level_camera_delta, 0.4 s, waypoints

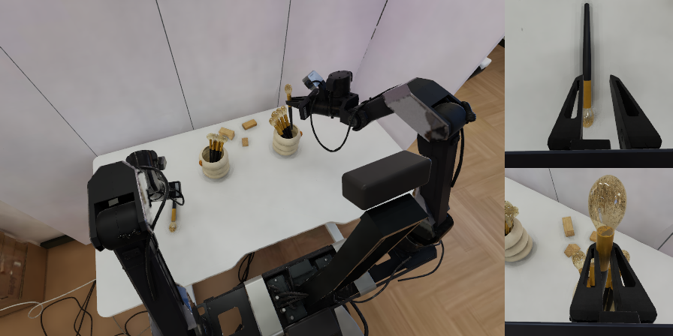R 127 559 638, -76 34 56, 59 -1 81, 13. L -266 713 372, -2 92 38, 99 -4 14, 28. Camera 802, 0 83 55, 100 0 0

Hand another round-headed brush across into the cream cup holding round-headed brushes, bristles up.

R497500512496504500487 L491502496501500504501
